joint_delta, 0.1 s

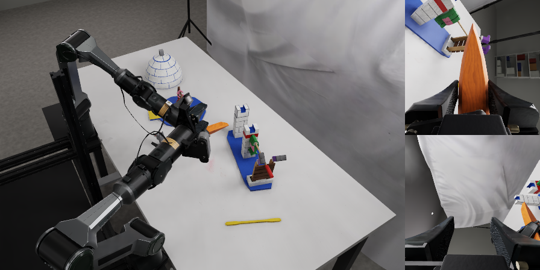R joints 9 40 -28 -2 -8 89, 249 -178 372, 90 44 4, 6 -4 -100, 55. L joints -51 99 -57 15 -10 -90, 294 -92 212, 52 -73 -44, 6 -49 87, 42. Camera -127 -825 1009, 36 63 -69, 86 -50 0

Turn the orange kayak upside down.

R494500497473519528502 L451619350568711508489
